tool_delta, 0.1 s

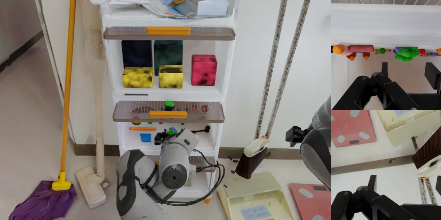R 426 540 595, 14 87 48, -96 0 27, 89. L 32 656 808, 2 32 95, -100 1 2, 61. Camera 947, 0 56 83, 100 0 0

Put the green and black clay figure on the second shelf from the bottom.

R500500500500500500501 L509505457499500501499
